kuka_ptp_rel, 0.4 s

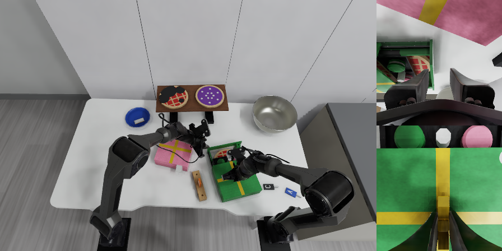R joints 32 86 -33 -7 31 26, 204 -179 72, 20 5 -98, 23 -97 0, 11. L joints -35 120 -76 -56 28 88, 353 -50 83, 18 -60 -78, 97 24 4, 30. Camera -131 37 982, 54 -1 -84, -1 -100 0

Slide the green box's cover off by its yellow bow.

R: GRIP(0.0)
L: PTP_REL {A1 0.10, A2 0.16, A3 0.05, A4 1.29, A5 0.97, A6 -1.45}
L: GRIP(29.5)
